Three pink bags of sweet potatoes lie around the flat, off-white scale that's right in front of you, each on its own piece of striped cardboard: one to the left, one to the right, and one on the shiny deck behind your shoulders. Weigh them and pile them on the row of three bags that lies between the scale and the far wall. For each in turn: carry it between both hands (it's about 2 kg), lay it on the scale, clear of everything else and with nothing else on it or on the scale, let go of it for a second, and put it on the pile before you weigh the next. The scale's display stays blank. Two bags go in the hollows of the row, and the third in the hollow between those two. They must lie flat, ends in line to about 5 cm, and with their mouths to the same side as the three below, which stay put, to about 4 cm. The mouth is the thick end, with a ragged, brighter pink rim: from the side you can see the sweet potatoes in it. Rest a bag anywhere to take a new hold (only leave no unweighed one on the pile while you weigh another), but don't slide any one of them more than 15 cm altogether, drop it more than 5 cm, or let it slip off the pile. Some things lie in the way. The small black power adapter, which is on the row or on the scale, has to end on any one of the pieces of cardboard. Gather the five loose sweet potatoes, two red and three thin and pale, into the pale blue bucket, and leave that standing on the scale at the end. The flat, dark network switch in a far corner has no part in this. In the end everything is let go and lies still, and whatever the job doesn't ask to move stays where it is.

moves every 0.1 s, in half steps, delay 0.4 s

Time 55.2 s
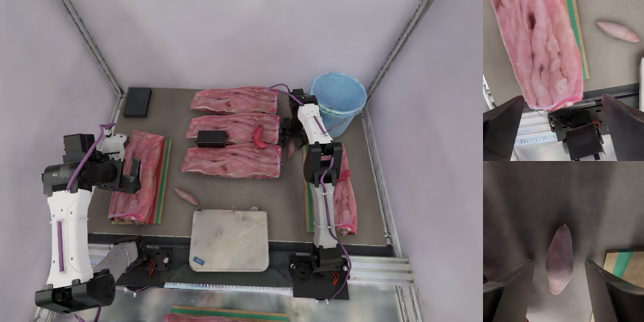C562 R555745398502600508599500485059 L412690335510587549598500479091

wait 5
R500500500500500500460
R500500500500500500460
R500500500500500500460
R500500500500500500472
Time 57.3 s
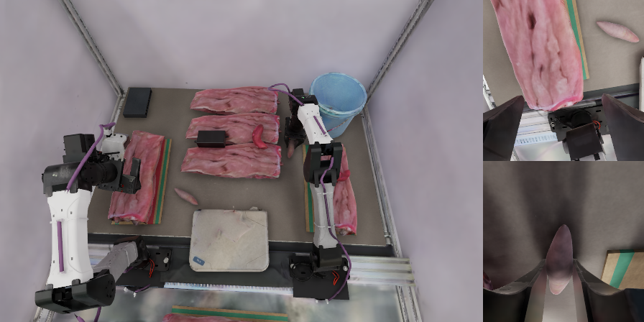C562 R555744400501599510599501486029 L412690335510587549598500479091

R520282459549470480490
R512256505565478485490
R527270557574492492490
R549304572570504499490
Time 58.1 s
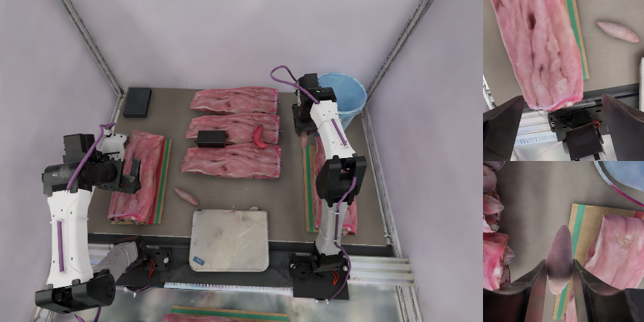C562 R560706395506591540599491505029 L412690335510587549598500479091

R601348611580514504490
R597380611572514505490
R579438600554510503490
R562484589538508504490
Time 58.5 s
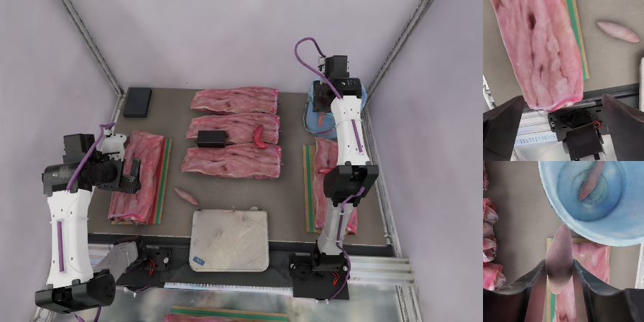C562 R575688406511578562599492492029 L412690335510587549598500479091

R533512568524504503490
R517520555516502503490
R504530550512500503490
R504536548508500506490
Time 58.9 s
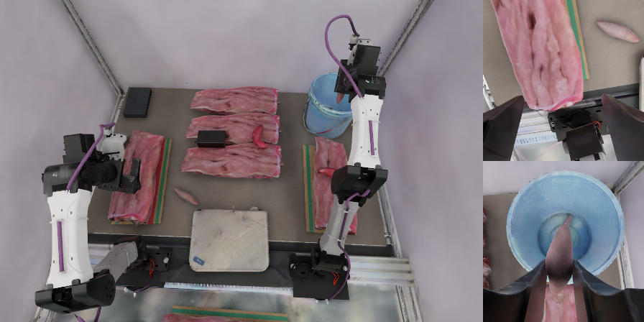C562 R593677420517558580598496481029 L412690335510587549598500479091

R502558550504500506490
R503574554502500506490
R503584556500502504490
R505590554500502504490
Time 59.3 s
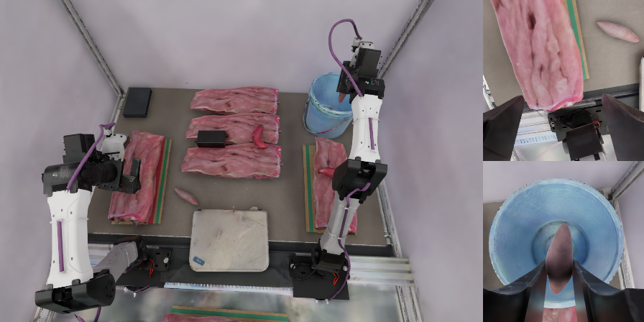C562 R596684425518558579598497481029 L412690335510587549598500479091

R504594550498502504490
R506594546498502504490
R504588538498502504490
R502582534498502504490
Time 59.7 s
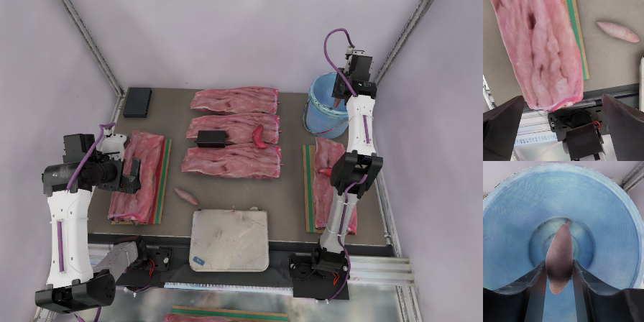C562 R596700429516565575598498481029 L412690335510587549598500479091

R501558528502502504490
R501542526504502504490
R501512524510502504514
R501492524512502501513
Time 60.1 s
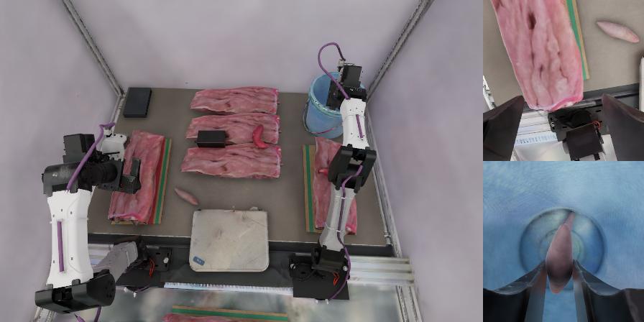C562 R596717432515571569598497481029 L412690335510587549598500479091

R501482524514502501512
R501482522514502501500
R501482520512502501500
R501482520512502501500
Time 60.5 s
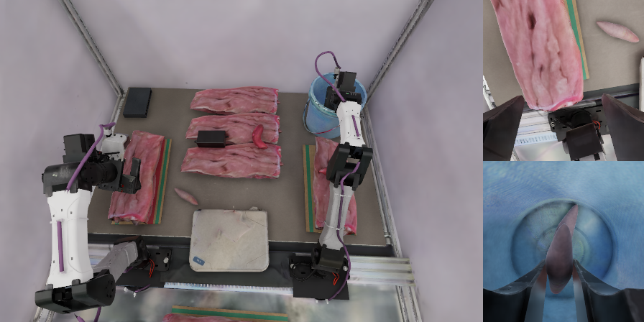C562 R596726432514575565598498482040 L412690335510587549598500479091

R501486516510502502500
R501488512508502502500
R500492508
hold
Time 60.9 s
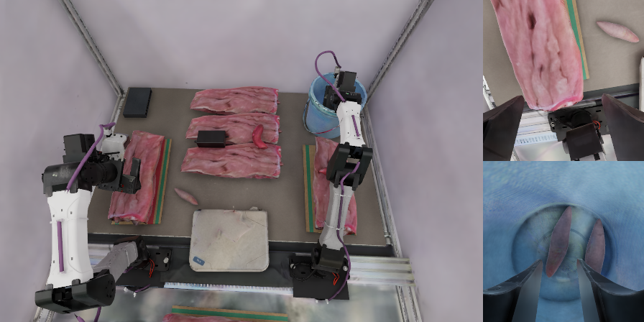C562 R596725433514573566598498481041 L412690335510587549598500479091

hold
hold
hold
hold
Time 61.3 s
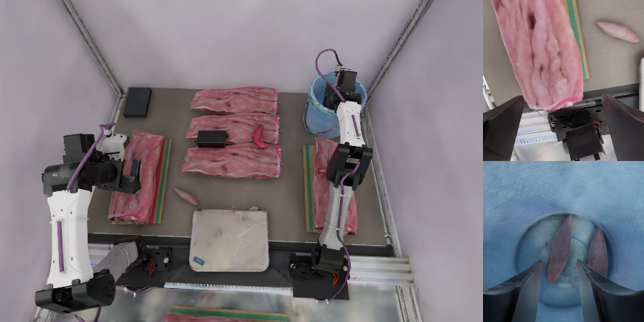C562 R597724436514570569598499480041 L412690335510587549598500479091

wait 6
R500484494500500500500
R500468492502500500500
R497418486510500498500
R495368480518500497500
R492312466526500495500
R492270458534500494500
R488264459538496492500
R484286461538494492500
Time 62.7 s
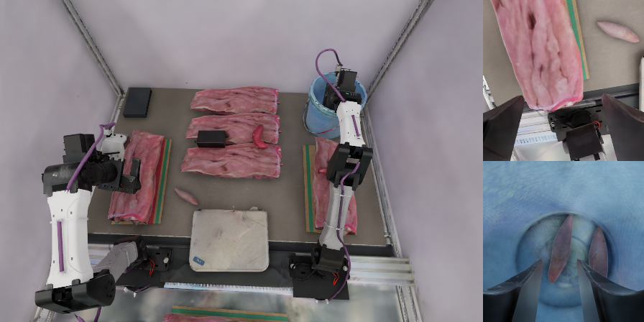C562 R596723435514571569598499480041 L412690335510587549598500479091

R476356463526488493500
R470412465518484493500
R432464453506476494500
R397486443502472494500
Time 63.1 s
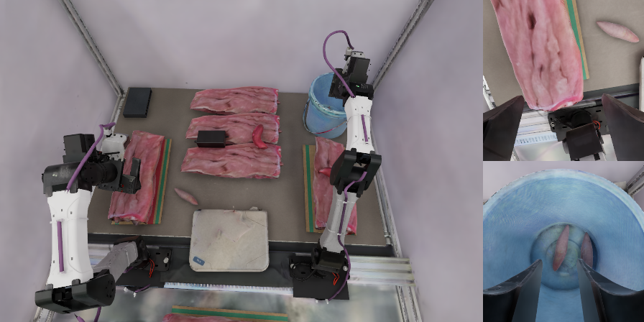C562 R596694431516558580598500480041 L412690335510587549598500479091

R361486431502468494500
R330476428508464496500
R324472426512462495500
R334478426514466497500
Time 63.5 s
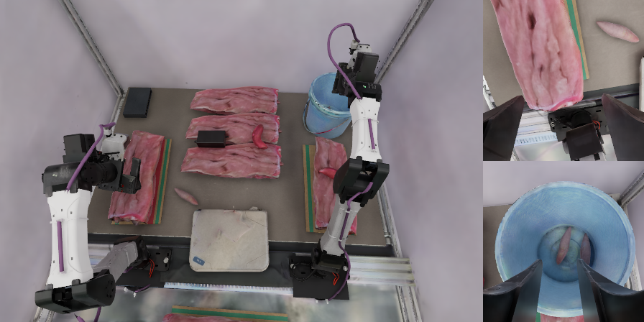C562 R592685424512556582599500485041 L412690335510587549598500479091

R344488427514468497507
R346498427512470499507
R346502425512472499508
R346502425514474501500
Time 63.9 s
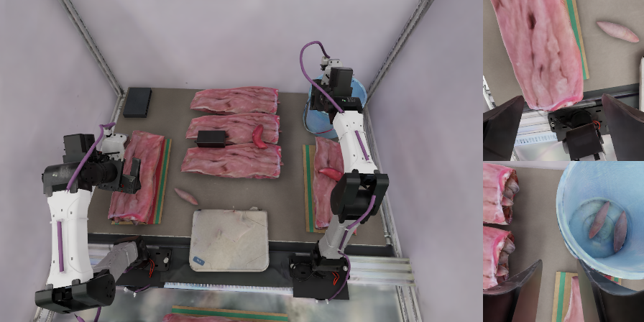C562 R568689410498560580600500503041 L412690335510587549598500479091

R348504423514474503505
R350504423516476507500
R352506423516476507505
R354510423514476509500
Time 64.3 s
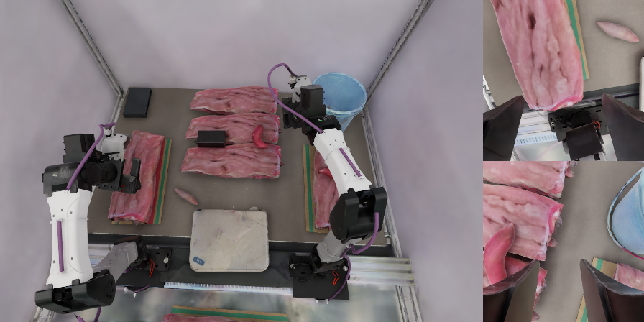C562 R540694394481561577597499524049 L412690335510587549598500479091

R354510421515476511505
R354512419515476511500
R354514417517476513500
R352512415517476515500
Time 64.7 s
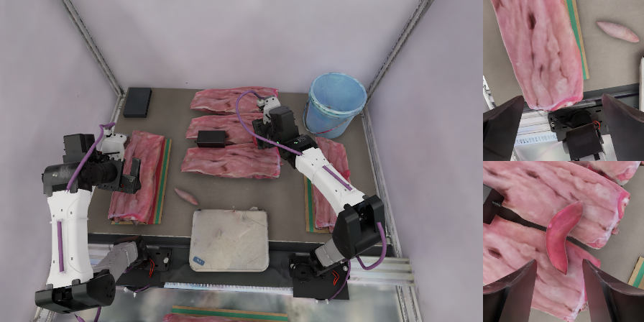C562 R519700381469560574592499539054 L412690335510587549598500479091

R350516417517476517500
R348522419517476517500
R344538419515472517500
R342552417515470515500
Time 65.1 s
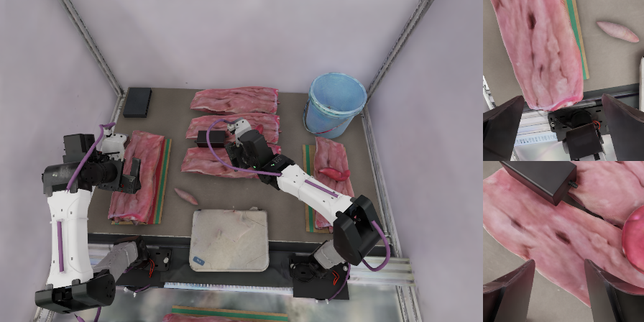C562 R493707363453557567583501556058 L412690335510587549598500479091

R354568425513470511500
R365578432510470510500
R404572459508478508500
R435562481508484506500
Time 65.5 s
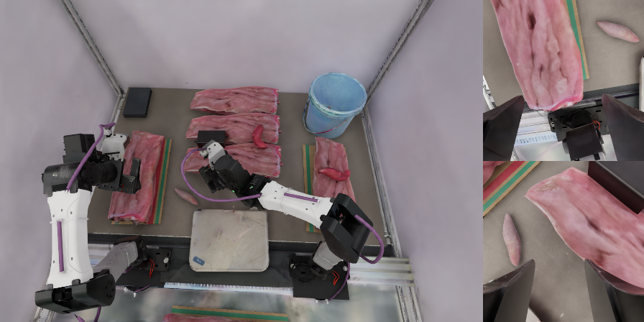C562 R473713350441552561573502569058 L412690335510587549598500479091

R462524498508490508500
R472498501508494508500
R480488499508496508500
R484492499506496504500
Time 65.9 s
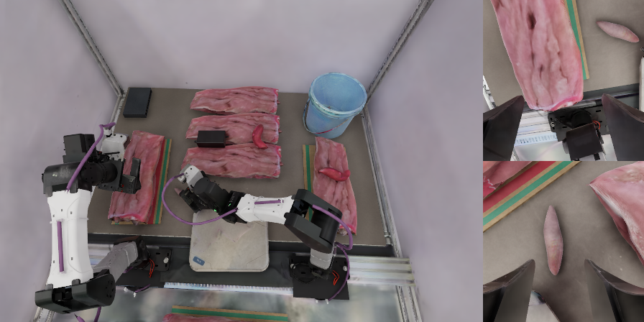C562 R456730339432552552561502579058 L412690335510587549598500479091

R486494499506496504500
R488498497506496502500
R488498497
R492502494
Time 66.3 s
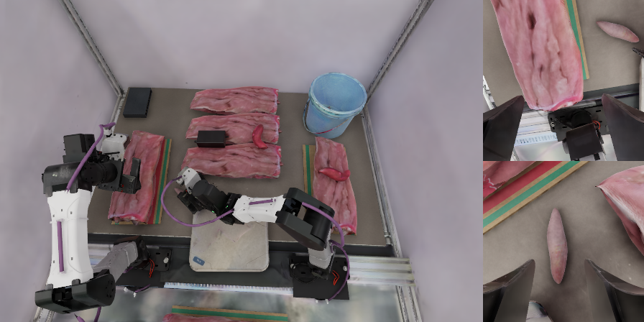C562 R454730340431550552561502579058 L412690335510587549598500479091

R494502494
hold
hold
hold
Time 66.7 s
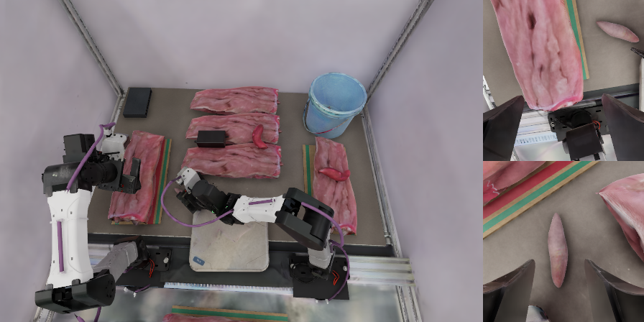C562 R453729340429548552560501580058 L412690335510587549598500479091

hold
R488508509500500504500
R477518513500500506500
R467540522
R461554528
R463546530500500504500
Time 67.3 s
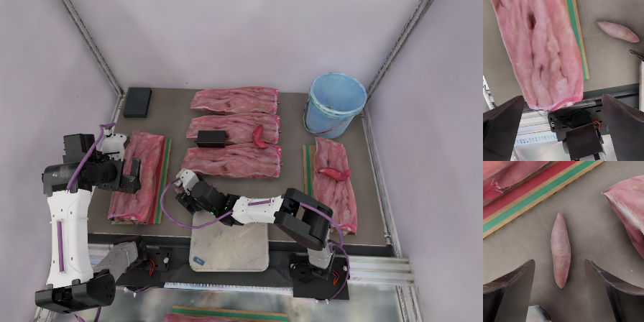C562 R453730339429547552559500581058 L412690335510587549598500479091

R467534530
R479512525502502506500
R489506521
R499504516
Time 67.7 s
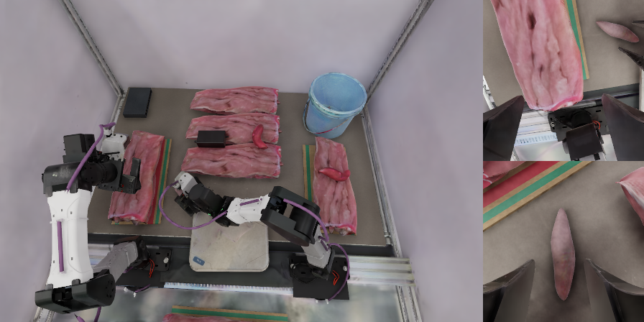C562 R449742340430550551558500581058 L412690335510587549598500479091

R503502514
R505502514498502498460
R505502512498502498460
R505502512498502498460
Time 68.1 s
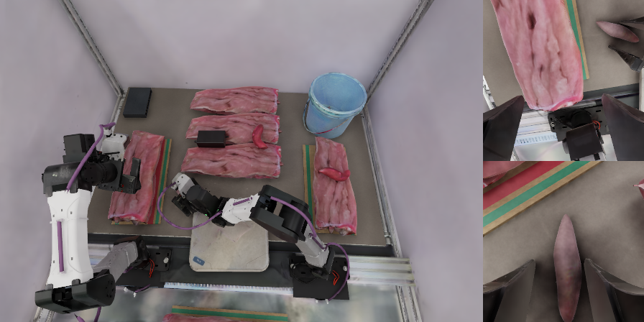C562 R446743341428547551558500581058 L412690335510587549598500479091

R506506510496502498472
R507504512496502498472
R504504510498502498472
R504504508
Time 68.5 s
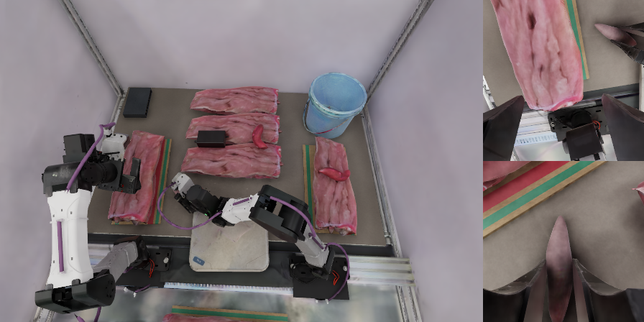C562 R445743342428546551558500581029 L412690335510587549598500479091

R504504506
R504504504
R504504504
R504504504
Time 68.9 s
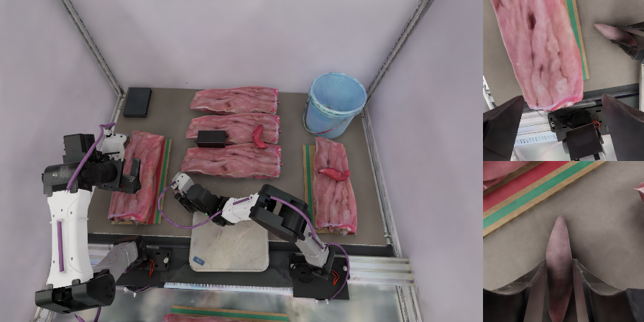C562 R445743342427547550557501582029 L412690335510587549598500479091

R504504504
R504504504
R504502504
R504502504
R504502504
R504502504
R502502502
R502502502
R514498497496502492490
R526492493491504484490
R536448490489506484490
R547404488489508486490
R578360502490514492490
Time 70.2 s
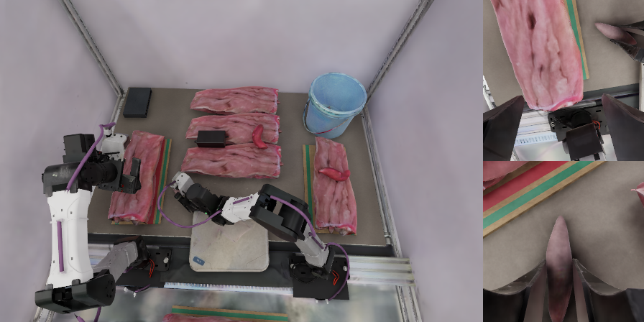C562 R445743342428547550558501582029 L412690335510587549598500479091

R591320520494518504490
R608318541496522510490
R625338554498524508490
R635378562496526504490
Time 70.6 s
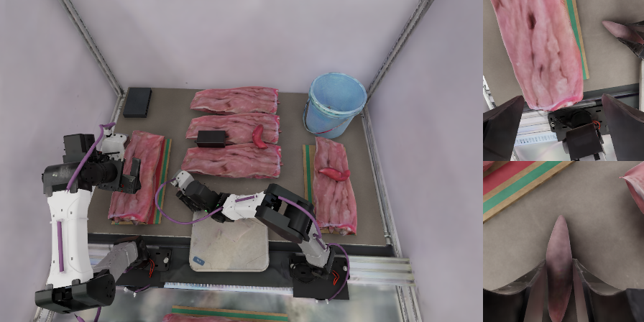C562 R451741342434556550560499580029 L412690335510587549598500479091

R639406563494524500490
R637416567492524500490
R633414570494522502490
R630410574498520504490
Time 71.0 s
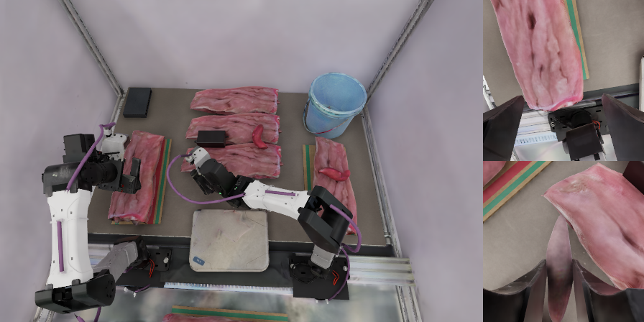C562 R469717352442556559572501570029 L412690335510587549598500479091

R628410572500518504490
R628414572502518504490
R628416572502518504490
R628418572504518502490
